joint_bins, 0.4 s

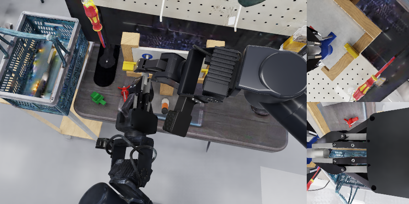R joints -64 -22 72 -80 39 -31 39, 496 116 302, 21 70 -68, -7 70 71, 51. L joints 5 20 -40 -126 149 -47 -28, 464 121 296, 100 10 0, -7 70 71, 15. Camera 231 46 857, 32 7 -94, 21 -98 0

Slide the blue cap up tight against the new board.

129 128 128 126 128 131 129 63 128 128 128 128 128 128 128 0
